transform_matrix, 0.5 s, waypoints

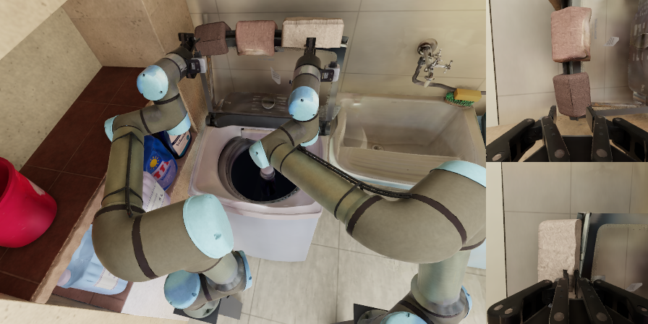R 743 12 519, 99 0 -11, -11 0 -99, 10. L 686 384 542, 95 0 -31, -31 0 -95, 50. Camera -52 -3 1047, 51 22 -83, 21 -97 -13
right matrix: 0.001 -0.107 0.994 0.743 -1.000 -0.003 0.001 0.012 0.003 -0.994 -0.107 0.519; gripper: 0.010
left matrix: 0.001 -0.312 0.950 0.686 -1.000 0.000 0.001 0.384 -0.001 -0.950 -0.312 0.542; gripper: 0.050

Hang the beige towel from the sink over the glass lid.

right matrix: 0.001 -0.061 0.998 0.740 -1.000 -0.006 0.000 0.012 0.006 -0.998 -0.061 0.485; gripper: 0.000
left matrix: 0.002 -0.312 0.950 0.686 -1.000 0.000 0.002 0.384 -0.001 -0.950 -0.312 0.542; gripper: 0.051
